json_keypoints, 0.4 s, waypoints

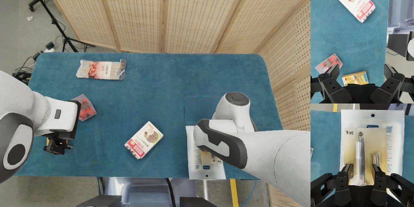R 343 -285 64, -27 -4 -96, -6 100 -2, 39. L 331 241 321, 0 -1 -100, -100 0 0, 85. Camera 223 -28 847, 37 1 -93, 2 -100 0
{"right": {"points": [375.4, -280.8, 179.6, 344.7, -314.7, 64.9, 341.1, -256.0, 63.6]}, "left": {"points": [330.7, 242.0, 440.7, 278.6, 241.3, 320.6, 383.5, 241.1, 320.9]}}

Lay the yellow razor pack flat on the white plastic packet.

{"right": {"points": [352.9, -268.2, 165.0, 321.8, -278.8, 49.1, 321.5, -258.8, 49.1]}}
